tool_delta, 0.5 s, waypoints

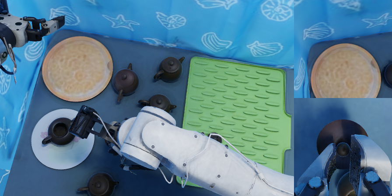R -85 796 145, -38 91 18, 41 0 91, 13. L -240 585 380, 30 50 81, 95 -5 -32, 120. Camera 920, 0 95 30, 100 0 0

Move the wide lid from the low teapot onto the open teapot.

R400521465495501510493 L499499500500499500500
